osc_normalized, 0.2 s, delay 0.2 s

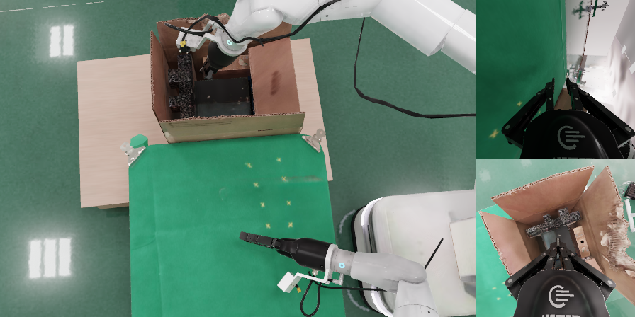R 557 -478 187, 33 -13 -93, -33 -94 2, 0. L 468 -25 91, 86 -30 -41, 38 -14 91, 29. Camera 497 59 1327, -2 -24 -97, -100 6 0

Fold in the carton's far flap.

[0.091, 0.015, 0.048, -0.010, -0.050, -0.008, 1.00, 0.000, 0.000, 0.000, 0.000, 0.000, 0.000, 0.40]
